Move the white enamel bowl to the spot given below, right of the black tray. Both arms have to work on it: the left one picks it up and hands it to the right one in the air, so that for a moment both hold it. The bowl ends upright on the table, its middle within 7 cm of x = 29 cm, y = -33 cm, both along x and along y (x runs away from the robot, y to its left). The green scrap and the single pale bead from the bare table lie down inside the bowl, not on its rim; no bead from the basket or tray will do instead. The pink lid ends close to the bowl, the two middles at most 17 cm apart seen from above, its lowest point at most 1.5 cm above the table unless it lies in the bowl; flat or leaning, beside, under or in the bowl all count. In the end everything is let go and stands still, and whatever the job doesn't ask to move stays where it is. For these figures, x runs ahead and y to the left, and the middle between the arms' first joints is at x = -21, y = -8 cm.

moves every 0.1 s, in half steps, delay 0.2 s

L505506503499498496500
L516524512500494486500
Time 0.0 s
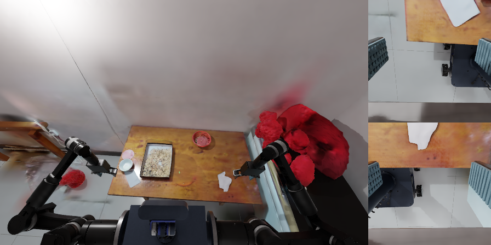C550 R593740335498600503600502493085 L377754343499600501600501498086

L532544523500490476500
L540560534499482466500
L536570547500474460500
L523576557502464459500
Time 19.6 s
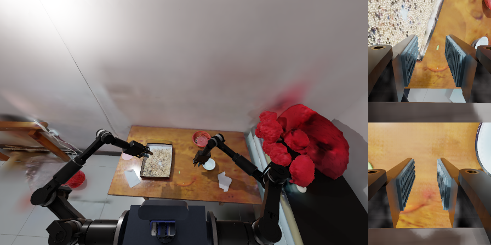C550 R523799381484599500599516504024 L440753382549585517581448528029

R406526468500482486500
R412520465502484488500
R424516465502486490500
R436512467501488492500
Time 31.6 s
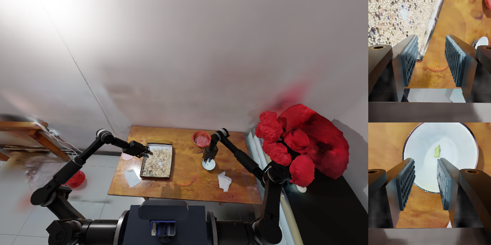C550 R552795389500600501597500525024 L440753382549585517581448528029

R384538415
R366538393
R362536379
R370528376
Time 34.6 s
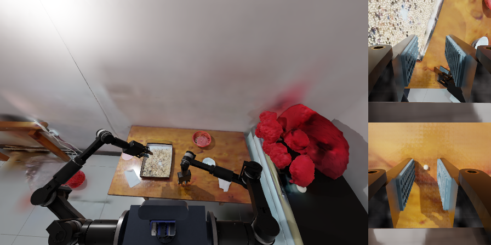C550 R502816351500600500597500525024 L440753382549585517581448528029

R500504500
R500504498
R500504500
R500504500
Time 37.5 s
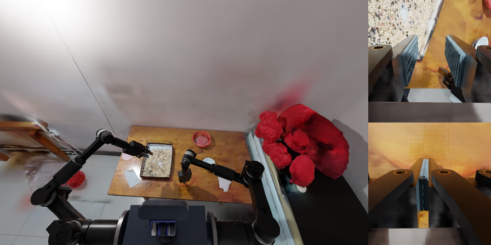C550 R505809352499600500597501525000 L440753382549585517581448528029

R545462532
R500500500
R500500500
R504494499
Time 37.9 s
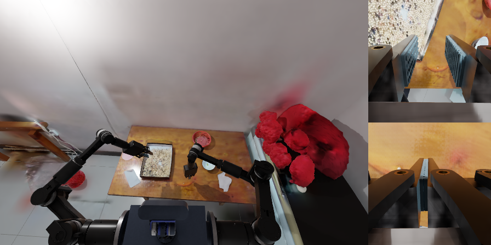C550 R513803358501600501597499524000 L440753382549585517581448528029

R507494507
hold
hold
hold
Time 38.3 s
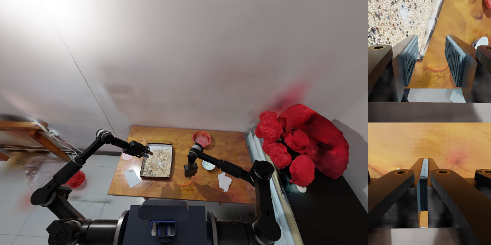C550 R513802358500600500597500524000 L440753382549585517581448528029

hold
R500500500500498500526
R500500500500500500526
R500500500500500500523
R500500500500500500506
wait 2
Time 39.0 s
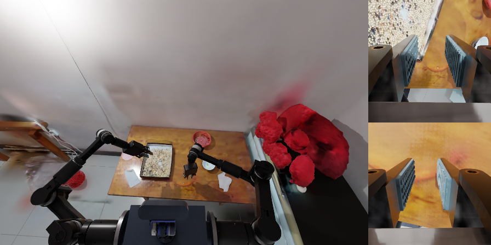C550 R513802358500600500597500525024 L440753382549585517581448528029

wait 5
R480526487
R438572463
R426580451
R459542468
R491510491
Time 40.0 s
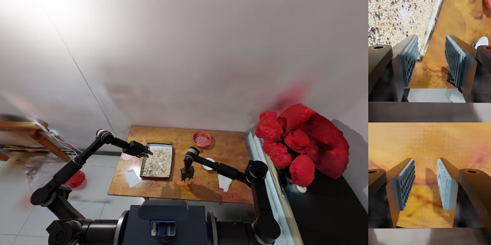C550 R503813351500600500597500525024 L440753382549585517581448528029

hold
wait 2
R500502502
R500504502
R502504502
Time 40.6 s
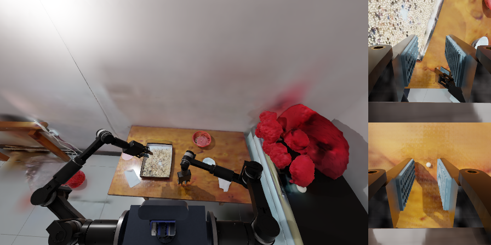C550 R502814351500600500597500525024 L440753382549585517581448528029

R502504502
hold
R500504500
R500504502
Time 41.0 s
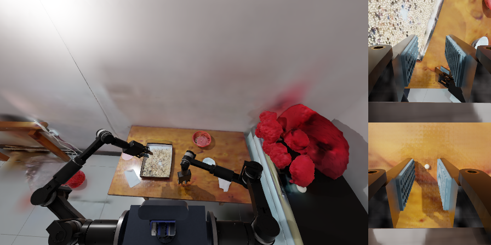C550 R503815351500600500597500525024 L440753382549585517581448528029

R502504502
hold
R500504500
hold
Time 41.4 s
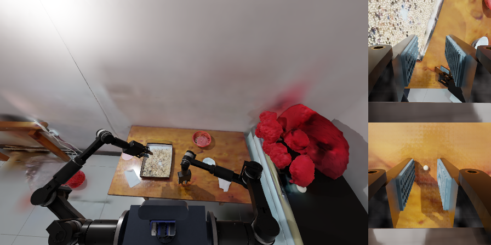C550 R503815351500600500597500525024 L440753382549585517581448528029

R500504500
hold
R500504500
R500504502
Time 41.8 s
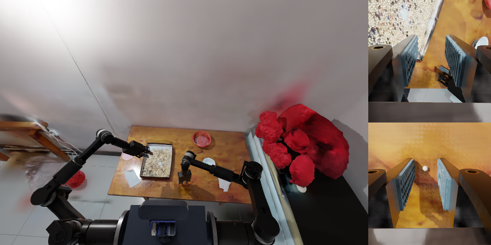C550 R503816351500600500597500525024 L440753382549585517581448528029

R500504500
R500504500
R500504500
R500500500
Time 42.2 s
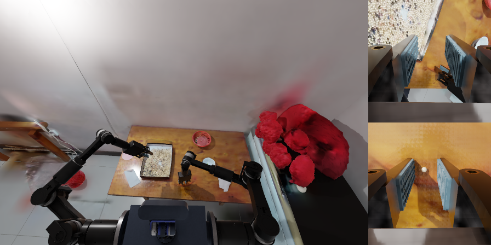C550 R503817351500600500597500525025 L440753382549585517581448528029

hold
hold
R500498500
R500496500
hold
R500500500500500500488
R498502500500500500489
R500500502500500500492
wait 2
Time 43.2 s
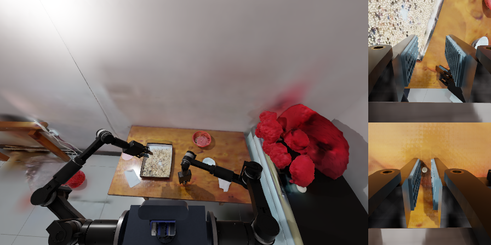C550 R503816352500600500597500525011 L440753382549585517581448528029

hold
hold
hold
R500502500
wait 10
R500500500500500500488
R500500500500500500488
R500500500500500500494
R500500500500500500495
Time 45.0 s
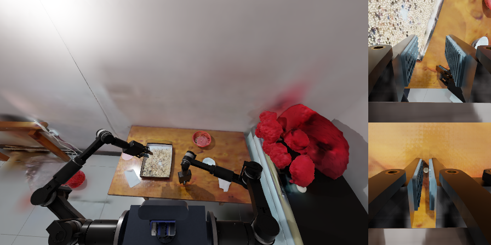C550 R503817352500600500597500525006 L440753382549585517581448528029

R500500500500500500495
R500500500500500500495
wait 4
R504476501
R507452505
R532444523
R554446538
R556456538
